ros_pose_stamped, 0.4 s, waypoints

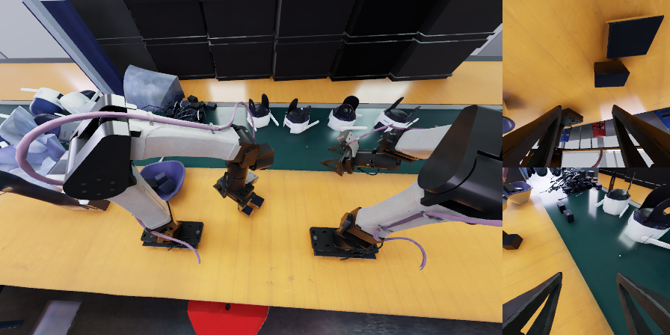R 279 -267 115, 45 73 -51, 85 -52 0, 72. L 97 79 88, -25 17 -95, -55 -84 -1, 68. Camera -93 -5 594, 54 5 -84, 5 -100 -3
right_pose: {position: {x: 0.2791, y: -0.2666, z: 0.1152}, orientation: {x: -0.759, y: -0.424, z: -0.430, w: 0.242}}
right_gripper: {position: 0.0723}
left_pose: {position: {x: 0.0974, y: 0.0795, z: 0.0875}, orientation: {x: -0.947, y: 0.280, z: 0.147, w: 0.047}}
left_gripper: {position: 0.0685}

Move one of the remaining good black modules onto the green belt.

right_pose: {position: {x: 0.2786, y: -0.2657, z: 0.1159}, orientation: {x: -0.760, y: -0.421, z: -0.432, w: 0.242}}
right_gripper: {position: 0.0735}
left_pose: {position: {x: 0.0937, y: 0.0525, z: 0.0843}, orientation: {x: -0.952, y: 0.259, z: 0.157, w: 0.049}}
left_gripper: {position: 0.0694}
